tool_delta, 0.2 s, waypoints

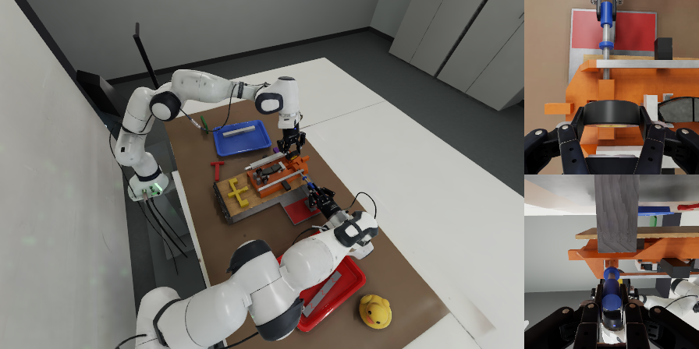R 229 815 556, -47 -1 88, -88 -1 -47, 21. L 146 751 694, 15 94 -31, -88 -1 -47, 62. Camera 951, 0 79 61, 100 0 0

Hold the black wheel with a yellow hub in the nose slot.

R500500500501501499480 L502492507502501500460
